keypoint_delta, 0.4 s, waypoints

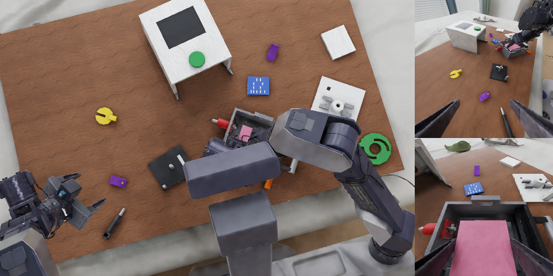R 112 1264 180, 16 87 47, 94 0 -33, 76. L -262 1152 59, 46 79 41, 73 -7 -68, 77. Camera 1342, 0 99 15, 100 0 0

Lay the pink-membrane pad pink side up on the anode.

R504514499539499489463500514 L500500500504499497497500503
